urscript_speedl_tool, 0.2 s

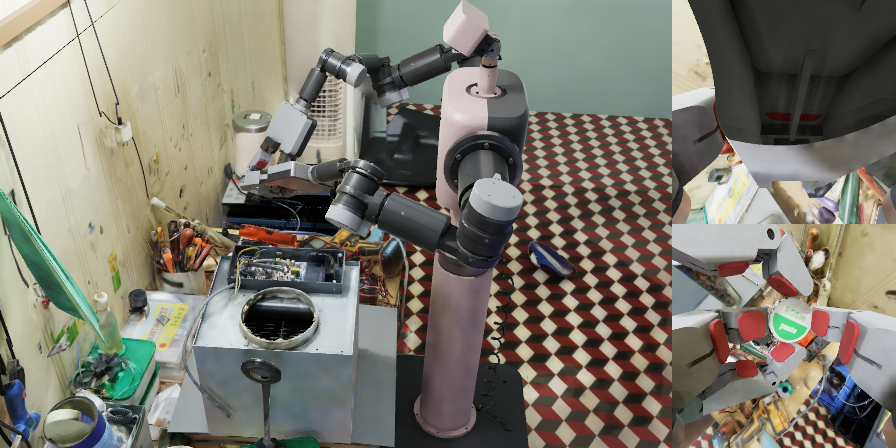R -219 1071 1709, -47 83 -31, -50 5 87, 30. L -224 1063 1732, -65 50 57, 75 52 40, 37. Camera 1344, 0 56 83, 100 0 0

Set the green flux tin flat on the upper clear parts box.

speedl(in_tool([0.000, 0.000, 0.000, 0.00, 0.00, 0.00]), a=5) # right
rq_move(250) # right
speedl(in_tool([-0.001, 0.011, 0.007, 0.00, 0.00, 0.00]), a=5) # left
rq_move(250) # left
